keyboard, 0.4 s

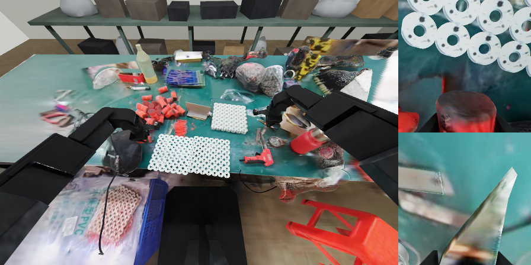R 417 548 384, 18 98 -5, 23 1 97, 37. L -278 532 273, 8 100 -2, 14 -3 -99, 37. Base. Camera 598, 0 86 50, 100 0 0

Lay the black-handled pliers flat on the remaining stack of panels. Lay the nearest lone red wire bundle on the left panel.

R> a1 r6 w1 i1 x37 L> a2 r16 w2 i1 x15
